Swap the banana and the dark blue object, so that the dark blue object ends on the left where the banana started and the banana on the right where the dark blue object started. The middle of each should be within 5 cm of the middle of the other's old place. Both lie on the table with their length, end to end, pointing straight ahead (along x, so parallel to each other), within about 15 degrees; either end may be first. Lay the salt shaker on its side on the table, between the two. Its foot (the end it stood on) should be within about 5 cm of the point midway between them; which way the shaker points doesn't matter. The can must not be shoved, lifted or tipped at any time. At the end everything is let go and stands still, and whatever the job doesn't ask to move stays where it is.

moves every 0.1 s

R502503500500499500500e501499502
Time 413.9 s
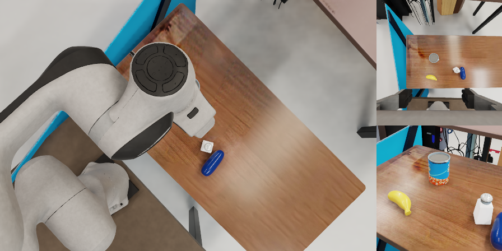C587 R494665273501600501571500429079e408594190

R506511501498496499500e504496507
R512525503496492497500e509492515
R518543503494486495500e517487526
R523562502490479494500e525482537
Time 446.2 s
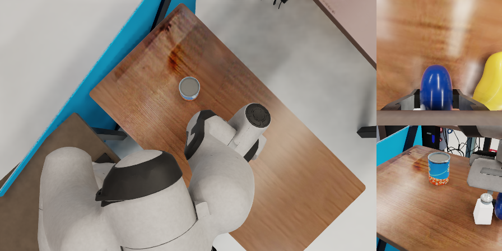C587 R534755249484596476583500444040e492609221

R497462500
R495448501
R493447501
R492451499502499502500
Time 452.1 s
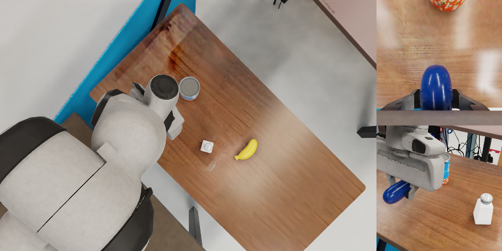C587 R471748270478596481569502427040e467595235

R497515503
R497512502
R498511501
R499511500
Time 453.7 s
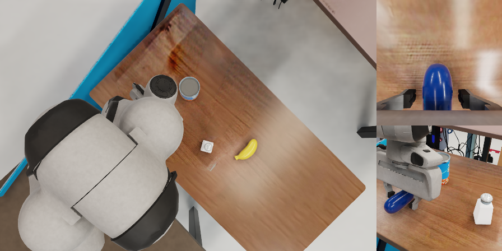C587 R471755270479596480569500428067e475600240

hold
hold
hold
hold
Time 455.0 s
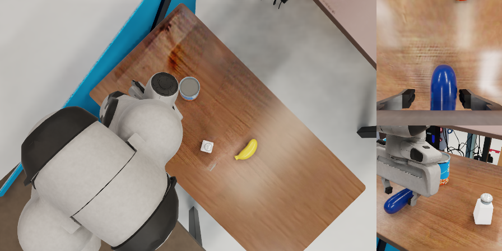C587 R470751273475595481570504429074e472598237

R508440490499478497508
R509441482498474494500
R511445475497471492500
R512449472497471492500
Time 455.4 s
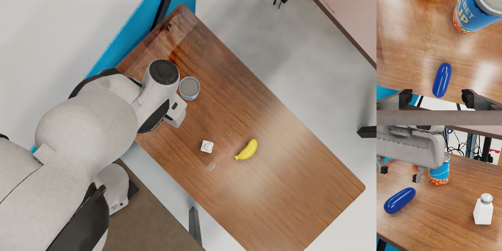C587 R472736274479595478585507449078e450589232

R516453473497471492500
R518455476498471493500
R522460476499472495500
R524464476500473497500
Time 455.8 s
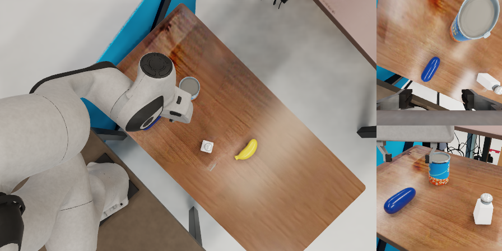C587 R479724270492596472597501476078e427587229

R528471475501473498500
R530477473500473499500
R532484472499472498500
R534490472499472498500
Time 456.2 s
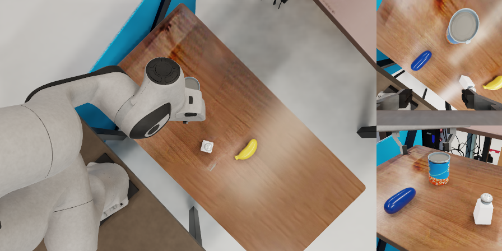C587 R489718265499596472600501503078e422587226

R535495473501472498500
R535498473503472499500
R530502476508475501500
R525504480513478504500
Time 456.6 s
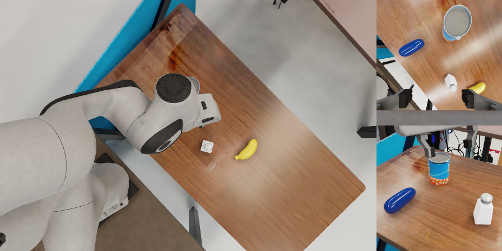C587 R500717260507597476596500526078e424587226

R521507483516480507500
R518509487519481509500
R515511491520482511500
R514512495520482511500
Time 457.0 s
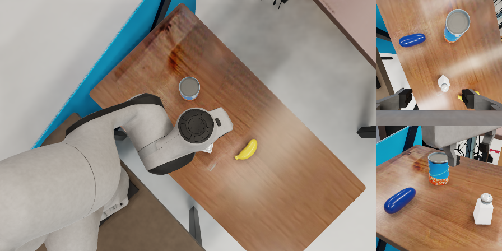C587 R508718253502600496588500547078e432586222

R514513497520483512500
R517512500520483512500
R518513501519483513500
R519513501518483514500
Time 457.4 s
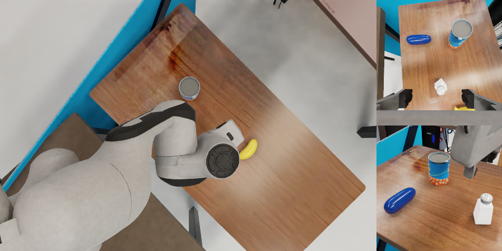C587 R513722249489599513579501562078e443586220

R519514502518482515500
R520515503518482516500
R520516504518483517500
R520517504518483517500
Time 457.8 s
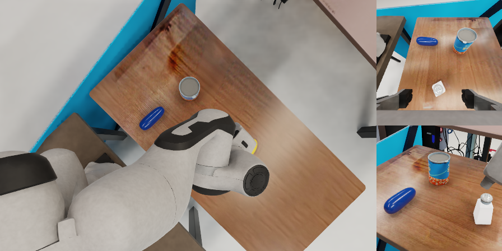C587 R518726247470593523566503575078e457589221

R520518504517484518500
R519519504517484518500
R519520505517484518500
R518520505516483519500
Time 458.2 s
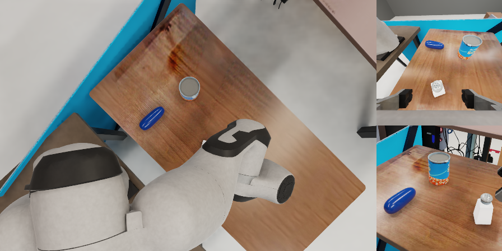C587 R522730245452583528555504584078e471594223

R518520504515483519500
R518520503514482520500
R518519502512483519500
R517517503511485518500
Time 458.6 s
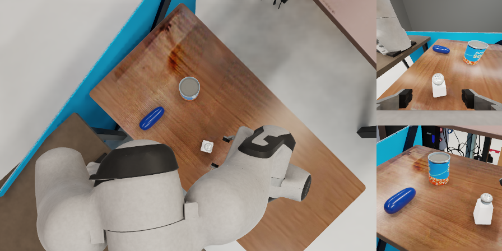C587 R526738243430566527540504592078e489607224

R516514505510487515500
R512507508509491510500
R511503509508493507500
R509499509507494505500
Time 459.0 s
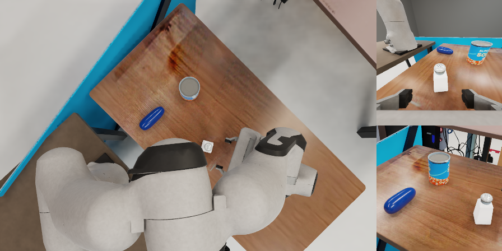C587 R529743241421556525533504594078e499617225

R508496509507494504500
R508496508507495504500
R508497508507495504500
R508498508506495504500
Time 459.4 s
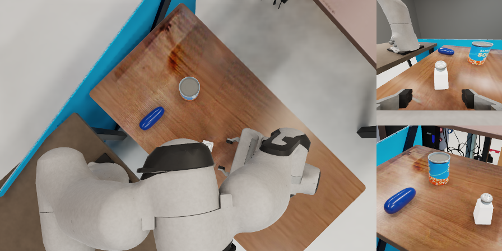C587 R530745240418553523530504595078e501621224

R506497509506496503500
R505495510506497502500
R503493511506497501500
R503491511506497500500
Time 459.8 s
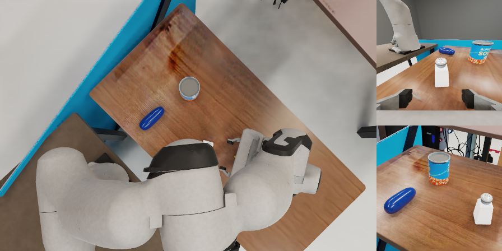C587 R531746240417551523529505596078e503623224

R502490511506497500500
R502489511506497500500
R502491509504498500500
R501493506
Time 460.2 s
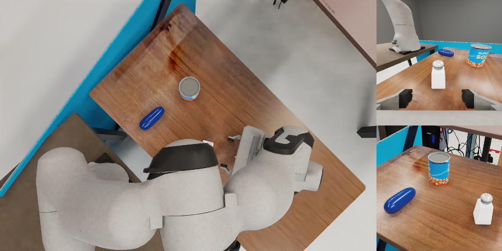C587 R531745242416550523527501596078e503624224

R500495502
R499496500
R499497499
R499497499
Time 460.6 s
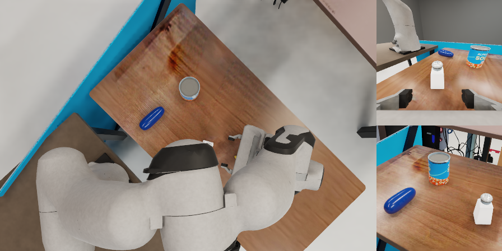C587 R532744243416549523526500596078e503624224

R499497500
R498498501
R498498501
R497499501
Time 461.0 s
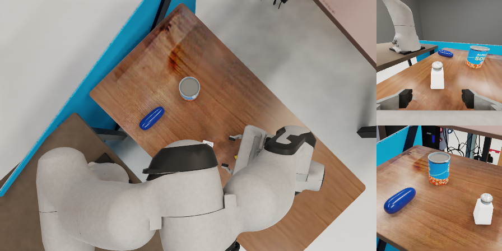C587 R532744243416550523526500596078e503623224

R497500500
R497500500
R498501500
hold
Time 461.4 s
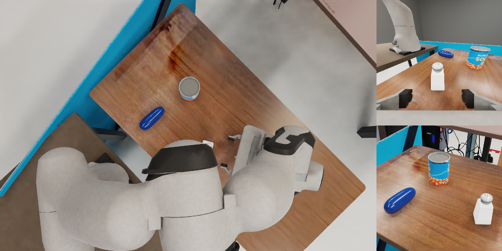C587 R531744243416549523526500596078e503623224

hold
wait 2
R491503503
R481505506
R468509509
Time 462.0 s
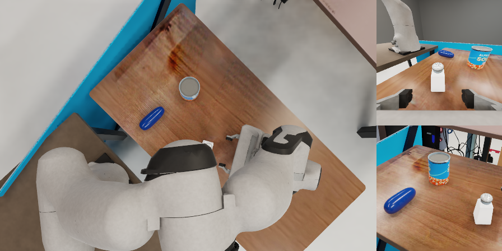C587 R529745243416549523526500596078e502622224

R459512512
R467509510
R472508509
R479507509
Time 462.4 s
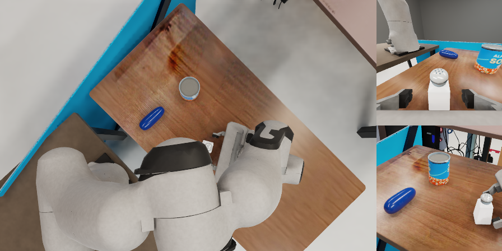C587 R519748245416549521525501597078e501620225

R488505507501502499495
R494503506502503499495
R499501506502503499493
R501500506502503499493
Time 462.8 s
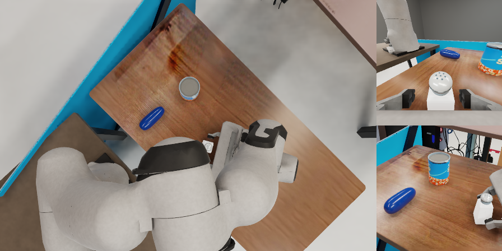C587 R516749245416550520524502597064e500619225

R502500506502503499495
R502500506502503499493
R501500505502502499493
R500500503501501500493
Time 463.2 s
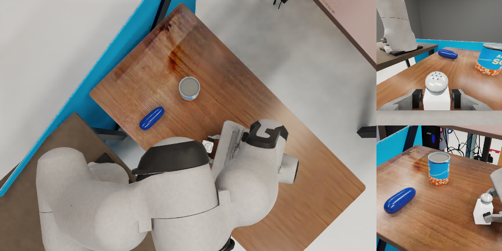C587 R516749247416550523527500596049e500619225

R500500501501501500493
R500500500500500500493
R500500499500500500493
R500500499500500500493
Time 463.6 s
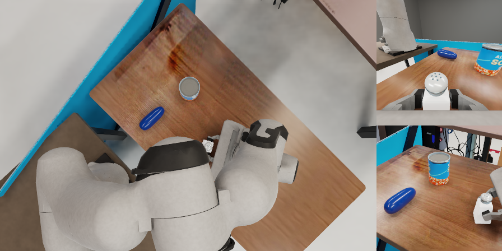C587 R516749247417550524527500596036e500619225

R500500499500500500493
R500500499500500500493
R500500499500500500495
R500500499500500500495
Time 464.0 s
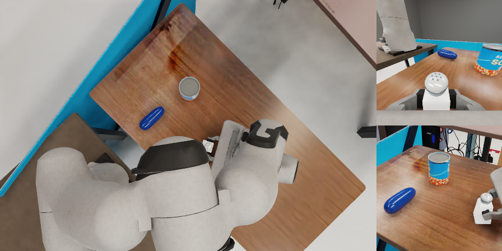C587 R516749247417550524527500596033e500619225

R500493499500500500506
R500486500
R500475500
R500465500
R499463500
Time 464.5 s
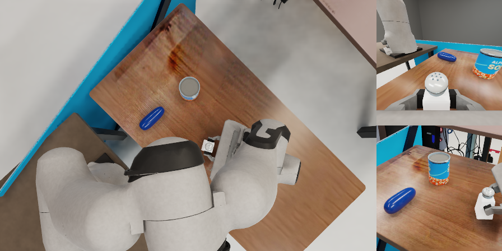C587 R517745247417550524527499596033e498616225

R499466499
R498477498
R497487498498501502500
R497495497497501502500
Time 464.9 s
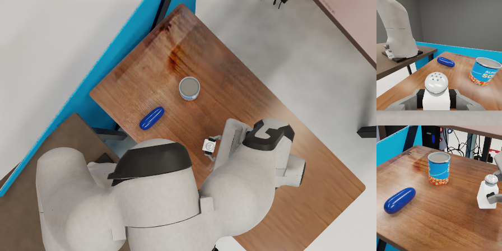C587 R517737248418551524526497596033e493611224

R498498498497501503500
R499499498497501503500
R500499498497501502500
R501499498498500502500
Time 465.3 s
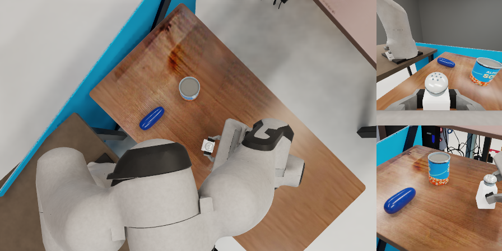C587 R516737247417551524527498596033e493611224

R501499498
R501500498
R502500499
R502501499
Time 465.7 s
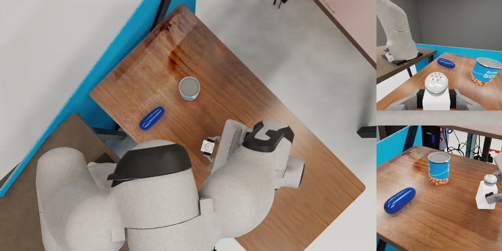C587 R516736247417550525528499596033e493611224

R502501500
R502501500
R502501500
R501502499
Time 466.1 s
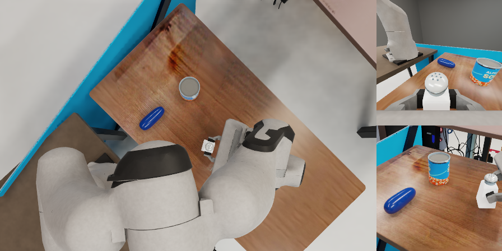C587 R516736247417550524527499596033e493611224

R501502499
R500502499
R500502500
R500502500
R497500501492504501500
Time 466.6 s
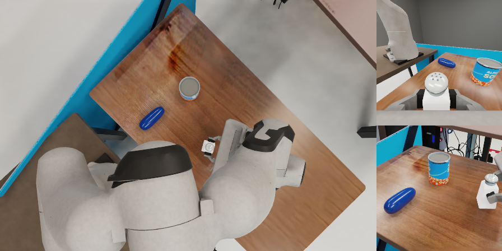C587 R516736247417550523527500596033e493611224

R495498503485508501500
R493496504479511501500
R492495504477511500500
R490495504476512499500
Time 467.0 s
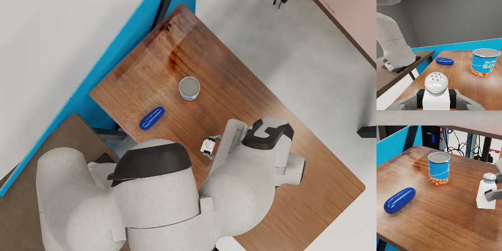C587 R516736248417550522535517592033e493611224

R489493503476512497500
R488492501476513497500
R488490500477513496500
R487490500477514496500
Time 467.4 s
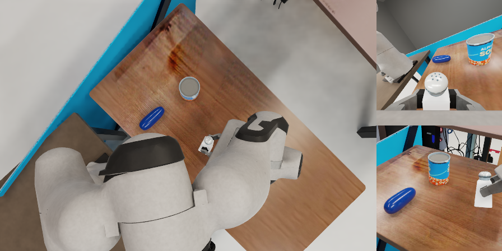C587 R515736249418555519546542578033e491609227

R487490500477514496500
R487491501477515496500
R487491501477515496500
R487492501478515495500
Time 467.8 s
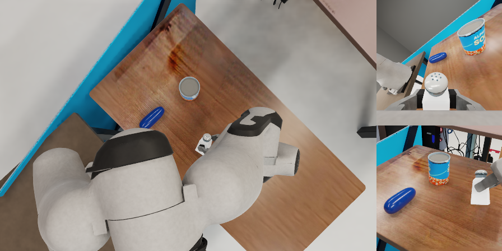C587 R513736250421559516556559559033e487606228

R487492501478515495500
R486492501479516495500
R486492501479516495500
R487492501479517495500
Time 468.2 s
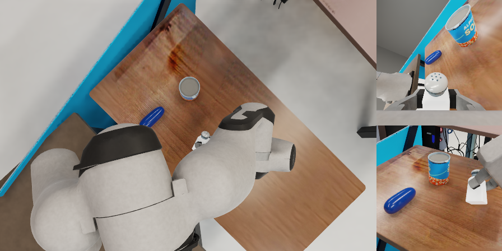C587 R511736251424563513563569535033e484604230

R487493501479517495500
R487494501479517494500
R487495501480517494500
R487496501480518494500
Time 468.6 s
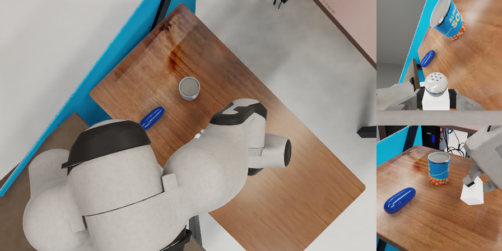C587 R509736252427567510568573508033e481602231

R488496500480518494500
R489497500480519494500
R489498499481519494500
R490499499481519494500
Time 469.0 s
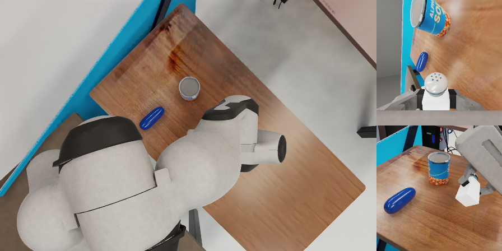C587 R508737252430571508569570480033e479601233

R490499499481519494500
R491499499482519494500
R491499499482519493500
R492499499482519493500
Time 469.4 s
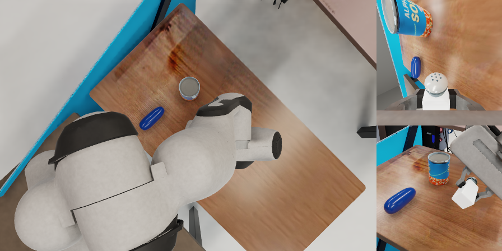C587 R507740253433574505565561455033e478601234

R492499499482520493500
R492499498482520493500
R492499498483520493500
R492499497483520493500
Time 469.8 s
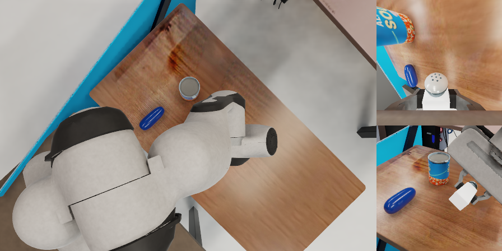C587 R507742253437577503556548432033e477600236

R492499497483520493500
R493499497483521492500
R493499497483521492500
R493499497484521492500
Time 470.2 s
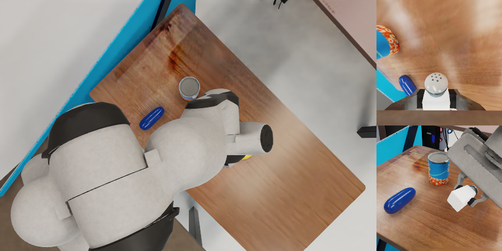C587 R506744253440580500542531415033e476600237

R493499497484521492500
R494500497485521492500
R494500497485521492500
R494501497485521492500
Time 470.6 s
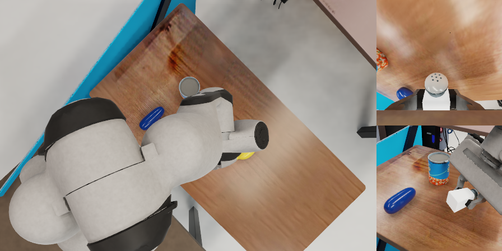C587 R506745253444583498524514404033e475600239

R494502497485521492500
R494507496489516493500
R494511496493511494500
R495514496496507495500
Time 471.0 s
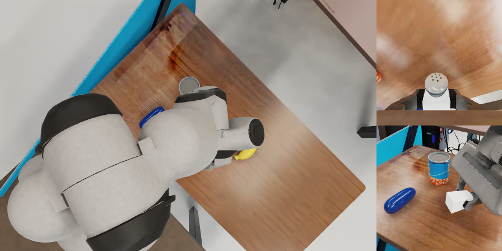C587 R506747253448585496511502401033e475601240

R495513496498506496500
R496513497499505497500
R496512499500504498500
R496512501500504498500
